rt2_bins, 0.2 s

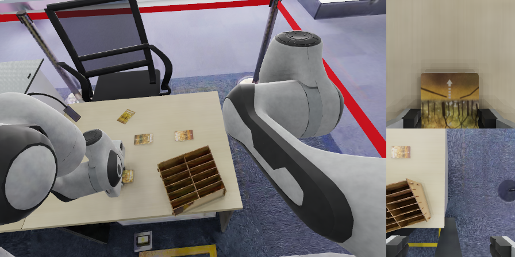R 336 -253 309, 1 -2 -100, 0 -100 2, 78. L 392 226 15, 0 0 -100, 100 0 0, 53. Camera 34 -61 777, 59 -2 -81, -9 -100 -4

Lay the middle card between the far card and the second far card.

0 128 128 128 128 128 128 0 128 128 135 128 128 128 89
